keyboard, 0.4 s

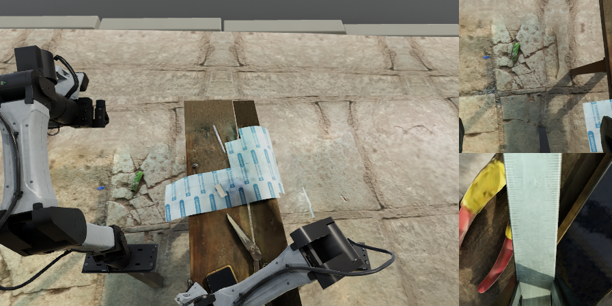R -27 830 19, 3 100 2, 62 -3 78, 23. L -369 571 458, -2 89 45, 100 0 3, 98. Camera 873, 0 85 53, 100 0 0

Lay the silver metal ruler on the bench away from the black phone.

R> d11 f1 s57 q14 x11
